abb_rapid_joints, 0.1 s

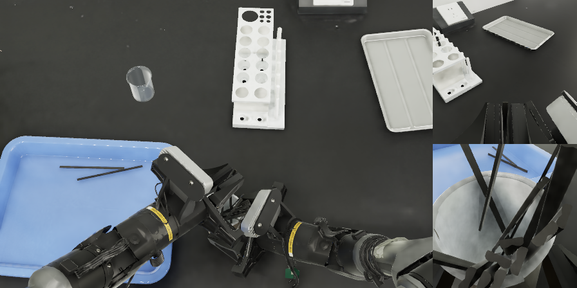R joints 31 119 -43 -44 -51 18, 311 22 44, 37 83 -41, 91 -41 -2, 54. L joints -36 89 -40 20 -22 -17, 329 17 174, 68 -64 -37, -69 -73 -2, 3. Camera 5 -3 862, 48 5 -87, 4 -100 -4
T_ROB_R: MoveAbsJ [30.7,118.6,-42.6,-43.8,-50.6,18.2], vmax, fine, tool0;
T_ROB_R: g_MoveTo 54.5;
T_ROB_L: MoveAbsJ [-36.0,89.0,-40.2,19.9,-21.8,-16.5], vmax, fine, tool0;
T_ROB_L: g_MoveTo 2.8;

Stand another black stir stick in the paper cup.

T_ROB_R: g_MoveTo 53.6;
T_ROB_L: MoveAbsJ [-36.3,92.6,-36.6,15.3,-33.7,-12.1], vmax, fine, tool0;
T_ROB_L: g_MoveTo 0.6;
